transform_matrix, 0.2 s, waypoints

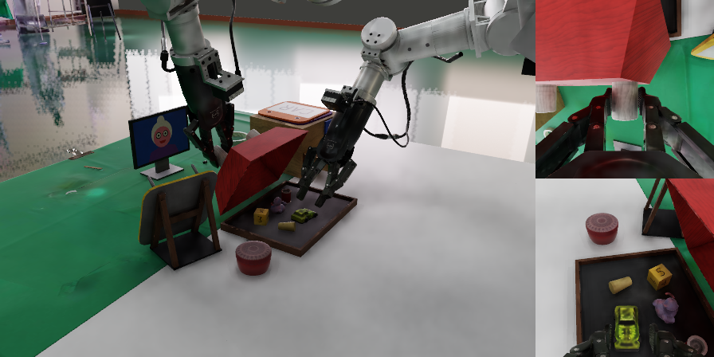R 336 -8 45, 12 63 -76, 98 -19 0, 44. L 507 84 136, 6 -35 -94, 19 92 -33, 31. Camera -96 820 501, 50 -76 -40, -84 -55 0
right matrix: 0.147 0.981 0.125 0.336 0.750 -0.193 0.633 -0.008 0.645 0.001 -0.764 0.045; gripper: 0.044
left matrix: -0.980 0.193 0.057 0.507 0.162 0.924 -0.346 0.084 -0.119 -0.330 -0.936 0.136; gripper: 0.031

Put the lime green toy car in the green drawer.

right matrix: 0.152 0.981 0.123 0.337 0.750 -0.196 0.632 0.012 0.644 -0.004 -0.765 0.022
left matrix: -0.981 0.189 0.050 0.507 0.161 0.924 -0.347 0.084 -0.111 -0.332 -0.937 0.136; gripper: 0.000
